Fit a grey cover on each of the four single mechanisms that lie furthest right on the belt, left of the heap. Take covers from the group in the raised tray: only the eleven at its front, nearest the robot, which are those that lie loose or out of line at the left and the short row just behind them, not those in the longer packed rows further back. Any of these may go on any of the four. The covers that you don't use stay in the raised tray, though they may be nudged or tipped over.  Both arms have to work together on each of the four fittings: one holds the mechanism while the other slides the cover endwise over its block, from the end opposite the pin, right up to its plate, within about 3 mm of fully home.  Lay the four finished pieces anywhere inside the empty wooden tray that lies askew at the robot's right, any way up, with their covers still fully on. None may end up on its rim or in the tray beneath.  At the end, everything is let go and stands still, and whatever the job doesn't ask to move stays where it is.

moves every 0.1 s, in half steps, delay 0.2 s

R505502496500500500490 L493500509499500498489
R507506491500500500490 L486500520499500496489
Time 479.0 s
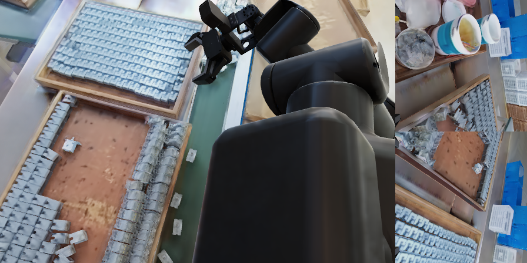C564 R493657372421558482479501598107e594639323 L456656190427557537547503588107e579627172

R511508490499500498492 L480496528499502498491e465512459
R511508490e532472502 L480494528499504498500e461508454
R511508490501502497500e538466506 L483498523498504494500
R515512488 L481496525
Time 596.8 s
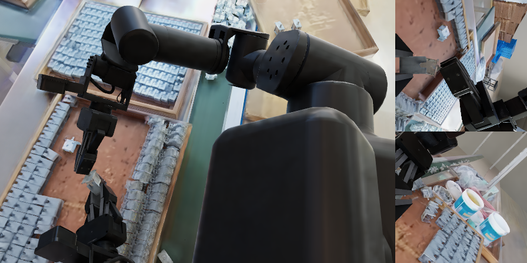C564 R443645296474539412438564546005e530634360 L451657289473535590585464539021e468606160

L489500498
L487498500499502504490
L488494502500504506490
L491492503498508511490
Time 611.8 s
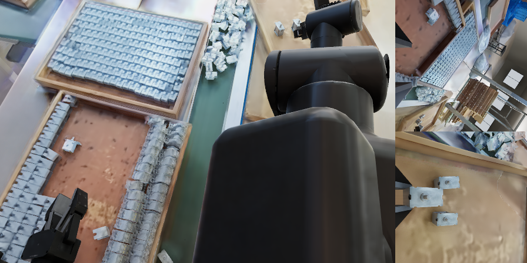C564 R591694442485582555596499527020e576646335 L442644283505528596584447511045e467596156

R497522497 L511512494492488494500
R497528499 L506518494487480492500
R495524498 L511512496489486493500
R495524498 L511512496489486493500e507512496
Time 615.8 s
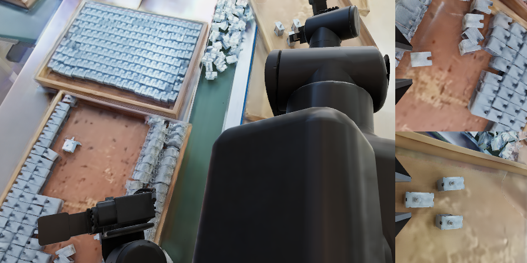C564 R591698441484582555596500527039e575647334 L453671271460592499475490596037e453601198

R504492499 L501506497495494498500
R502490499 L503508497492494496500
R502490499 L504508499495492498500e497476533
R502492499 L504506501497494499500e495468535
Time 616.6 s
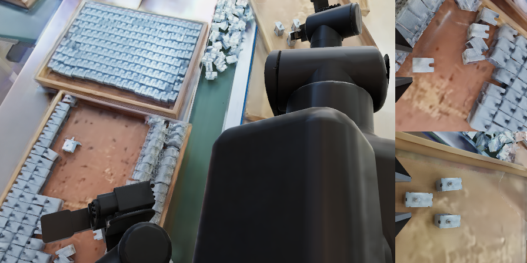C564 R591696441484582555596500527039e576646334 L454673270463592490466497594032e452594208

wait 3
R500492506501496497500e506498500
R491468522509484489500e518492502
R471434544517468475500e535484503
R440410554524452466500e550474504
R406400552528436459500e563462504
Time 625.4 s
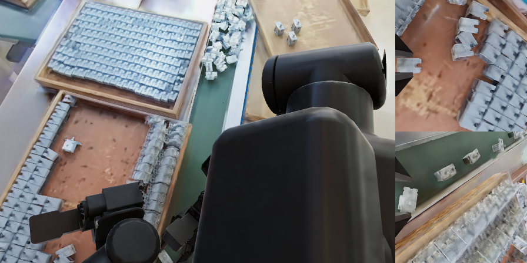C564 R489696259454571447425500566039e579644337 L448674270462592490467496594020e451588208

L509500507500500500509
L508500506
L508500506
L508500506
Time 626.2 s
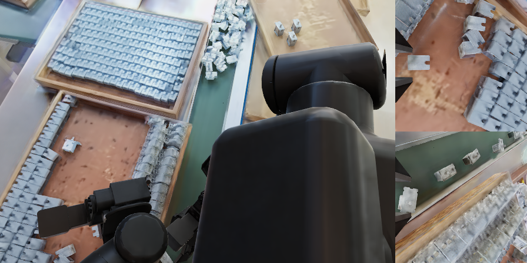C564 R489696259454571447425500566039e579644337 L451673272462592490467496594032e451588211

hold
hold
L490500495499498498484
L479502488499498498484
L471504484500498500489
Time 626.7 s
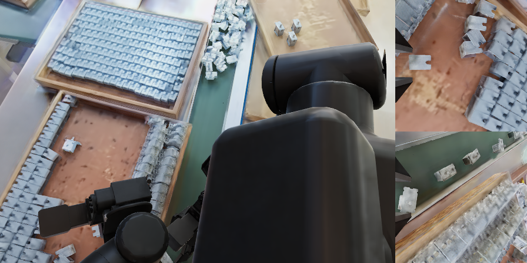C564 R489696259454571447425500566039e579644337 L451673273463592490467497594030e451589211

L480504490
L481504488498500501482
L478506484497500499483
L471506483500498500491
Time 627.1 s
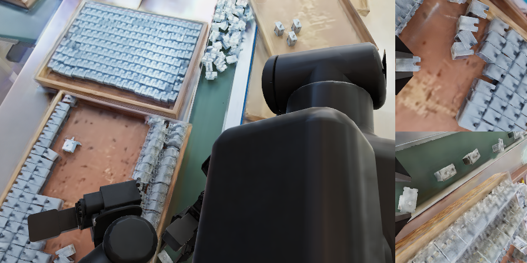C564 R489696259454571447425500566039e579644337 L447674271463592490466497594013e451588208

L479502488
L490508495
L497514499
L502516499
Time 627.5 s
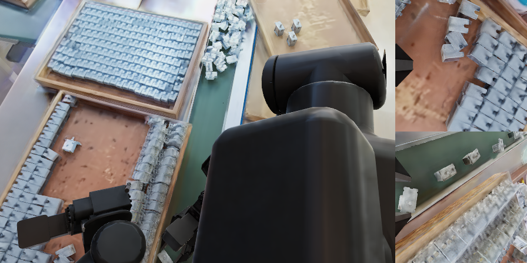C564 R489696259454571447425500566039e579644337 L443675268463592489465497594000e451588205

L504514501
L503508501
L503506503
L499506504
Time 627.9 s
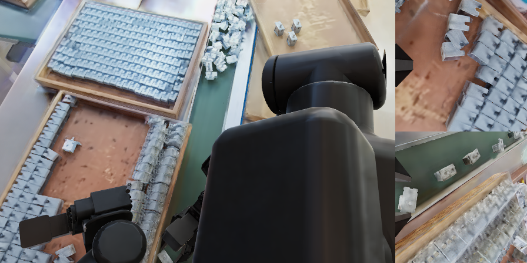C564 R489696259454571447425500566039e579644337 L443677269463592490465497594000e451589205

L498506505
L498506505
L496506506
L496506506
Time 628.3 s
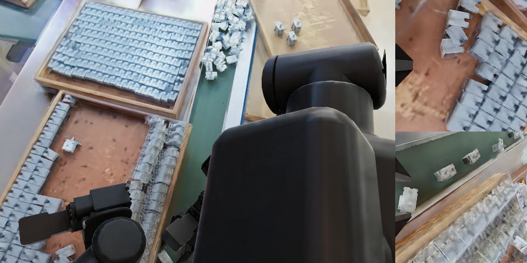C564 R489696259454571447425500566039e579644337 L442676270462592490465496594000e451589206

L495506504
L497506503
L497506503
L496506506
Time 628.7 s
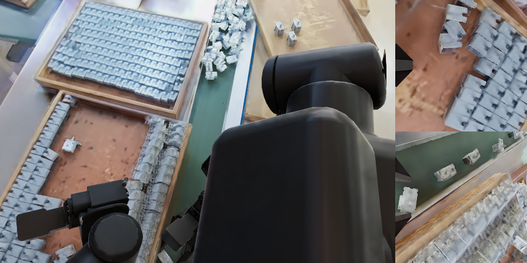C564 R489696259454571447425500566039e579644337 L441676271462592490465496594000e451589207

L496506506
L496506506
L495506504
L495506504
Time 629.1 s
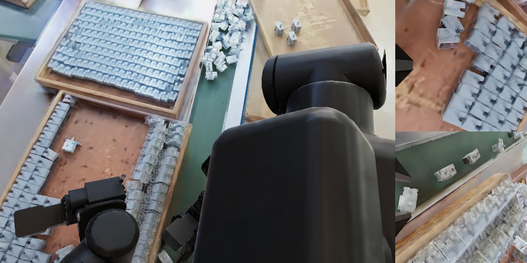C564 R489696259454571447425500566039e579644337 L439676273462592490465496594000e451589208

L495506504
L496506506
L498506505
L498506505
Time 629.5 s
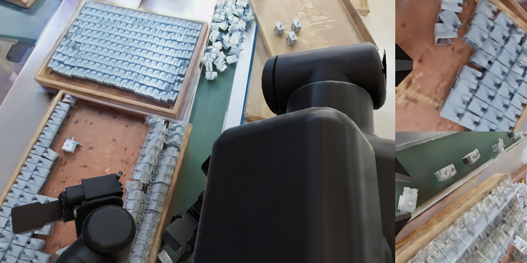C564 R489696259454571447425500566039e579644337 L438676274462592490465497594000e451590208

L496506506
L496506506e501514497
L495506504e501514497
L497506503
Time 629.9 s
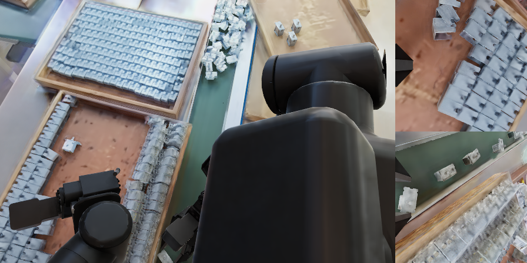C564 R489696259454571447425500566039e579644337 L437676276462592490466497594000e451590209

L495506504
L496506506
L496506506
L498506505
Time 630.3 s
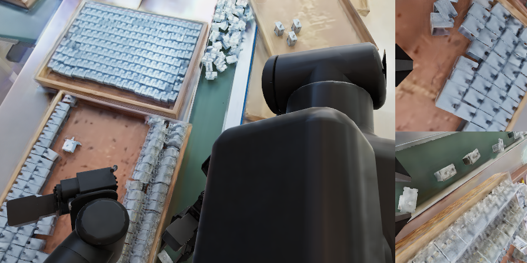C564 R489696259454571447425500566039e579644337 L435676277462592490465497594000e451591210

L497506503
L496506506
L496506506
L499498503
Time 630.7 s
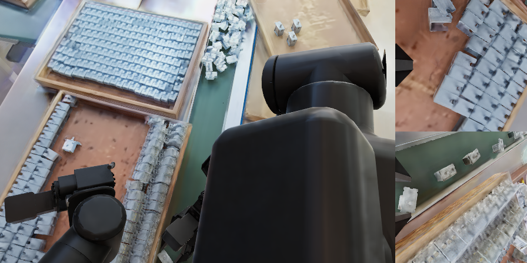C564 R489696259454571447425500566039e579644337 L434676278462592489465497594000e452591210

L502492499
L508488499499502498514
L510488503499502498511
L511492502500500500509
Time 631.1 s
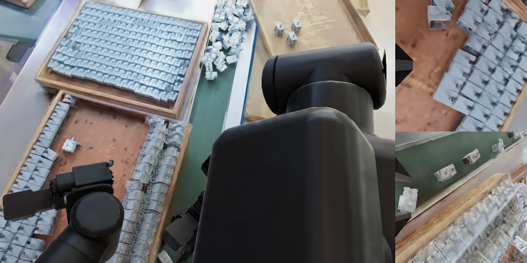C564 R489696259454571447425500566039e579644337 L434676279463592489465497594000e452591211

L510494503
L511494502500500500523
L510494503498500501523
L508494504500502500516
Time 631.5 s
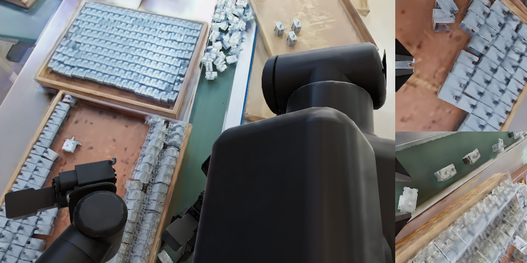C564 R489696259454571447425500566039e579644337 L436674279463592489465497594014e452590211

L508494504
L507494502
L505494502
L507494502
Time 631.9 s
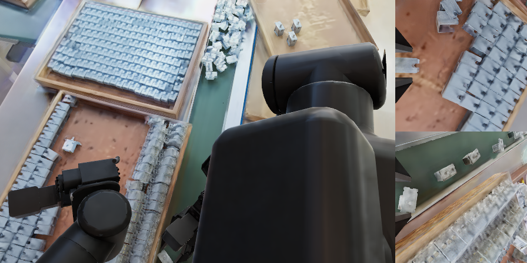C564 R489696259454571447425500566039e579644337 L437673280463592489466497594033e452589212

L508494504
L508494504
L508494504
L508494504
